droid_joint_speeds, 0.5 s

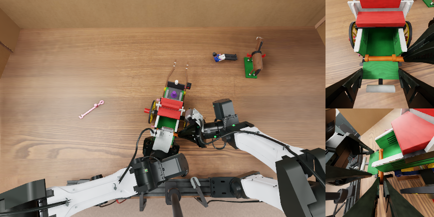R joints 17 85 25 -5 -61 -27, 191 -43 92, -3 90 -44, 84 -21 -51, 10. L joints -75 75 33 -23 -37 -51, 170 25 95, 67 -17 -72, -24 -97 0, 75. Camera 59 26 791, 32 0 -95, -2 -100 0

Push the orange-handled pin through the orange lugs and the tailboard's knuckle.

[0.00, -0.02, -0.02, 0.00, 0.02, 0.02, 0.66, 0.00, 0.01, 0.02, -0.02, -0.02, -0.01, 0.00]
